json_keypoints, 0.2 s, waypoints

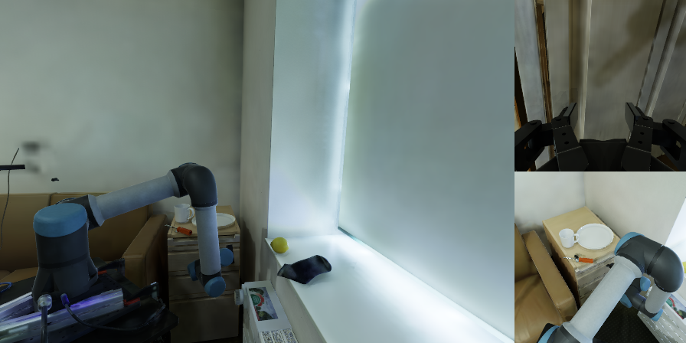R 656 121 85, 43 81 -40, -19 -36 -92, 55. Camera -204 -851 713, 78 61 -13, 61 -79 1
{"arm": {"points": [603.9, 23.8, 133.2, 662.9, 133.9, 119.3, 648.8, 107.3, 50.7]}}

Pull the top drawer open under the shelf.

{"arm": {"points": [606.0, 26.6, 127.9, 665.3, 136.6, 113.8, 650.9, 109.9, 45.0]}}
